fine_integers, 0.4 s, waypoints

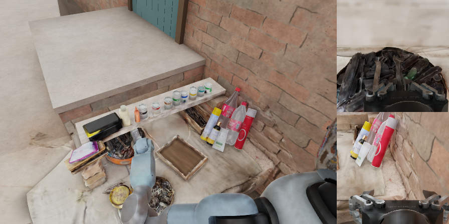R 303 -334 232, 79 21 -58, 26 -97 0, 104. L 660 568 108, 70 38 -60, 47 -88 0, 16. Camera -143 393 1099, 72 -7 -69, -8 -100 1
30256,-33418,23211,-26718,-3499,-13710,10360,66002,56766,10788,-25547,-6382,-12731,1594

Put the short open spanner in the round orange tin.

30256,-33417,23211,-26718,-3499,-13710,10360,65887,56773,10575,-25595,-6376,-12640,0
